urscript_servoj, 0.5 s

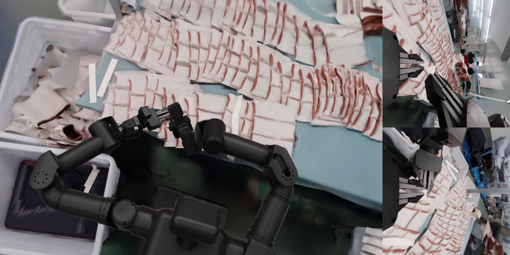R joints -96 -9 80 -99 -134 37 -65, 416 194 328, 51 48 -72, 69 -73 0, 9. L joints 102 85 90 -130 76 7 -9, 440 222 274, 66 -67 -35, -72 -70 -1, 10. Camera 151 39 1454, 21 6 -98, 31 -95 0
servoj([-1.6725, -0.1621, 1.3881, -1.7362, -2.3404, 0.6459, -1.1286]) # right
rq_move(234) # right
servoj([1.7779, 1.4764, 1.5715, -2.2752, 1.3277, 0.1201, -0.1568]) # left
rq_move(232) # left

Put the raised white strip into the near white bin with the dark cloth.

servoj([-1.6805, -0.1614, 1.3937, -1.7437, -2.3428, 0.6420, -1.1130]) # right
rq_move(200) # right
servoj([1.7821, 1.4806, 1.5700, -2.2717, 1.3321, 0.1114, -0.1524]) # left
rq_move(255) # left
